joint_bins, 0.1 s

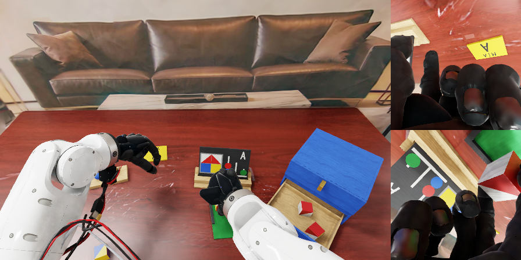R joints -70 -60 36 -92 -84 14 22, 476 -79 38, 0 0 -100, -100 -10 0, 27, tips -53 -135 168, -25 -167 161, -30 -151 102, -14 -149 95, -3 -130 70. L joints 71 -82 -86 -86 66 -16 -47, 537 108 127, -16 -63 -76, 97 2 -22, 23, tips -23 140 199, -9 161 188, -1 133 118, 2 131 100, 14 126 83. Camera 165 -9 616, 73 1 -68, 1 -100 0

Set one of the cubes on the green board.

129 127 128 131 130 126 128 23 128 128 128 128 128 128 128 128 128 128 128 128 128 128 128 128 128 128 128 128 128 128 71 128 128 128 128 128 128 128 128 128 128 128 128 128 128 128
